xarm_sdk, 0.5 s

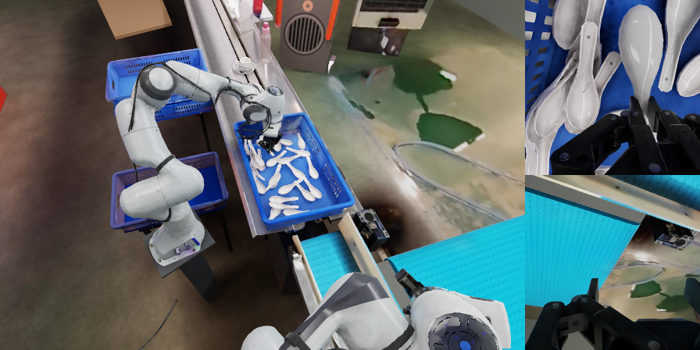R 354 -362 404, 52 0 -85, 0 100 0, 88. L 531 437 53, -6 0 -100, 100 1 -6, 13. Camera -19 -244 1051, 35 47 -81, 80 -59 0
right.set_servo_cartesian([354.0, -361.8, 404.3, -179.7, 31.4, -179.8])
right.set_gripper_position(850)
left.set_servo_cartesian([531.4, 436.7, 52.9, -176.7, 0.1, 90.4])
left.set_gripper_position(124)

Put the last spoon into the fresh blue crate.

left.set_servo_cartesian([546.9, 434.4, 30.4, -179.0, 0.6, 91.2])
left.set_gripper_position(5)
